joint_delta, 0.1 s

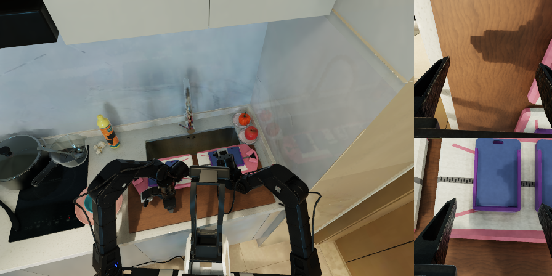R joints 45 110 -64 -27 -31 5, 421 -50 100, 72 19 -67, 25 -97 0, 77. L joints -42 99 -70 42 17 -144, 258 154 87, -1 0 -100, 97 24 -1, 80. Camera -104 2 1071, 57 1 -82, 4 -100 1

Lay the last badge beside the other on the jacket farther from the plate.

R510491525479492502501 L500500500500500500501
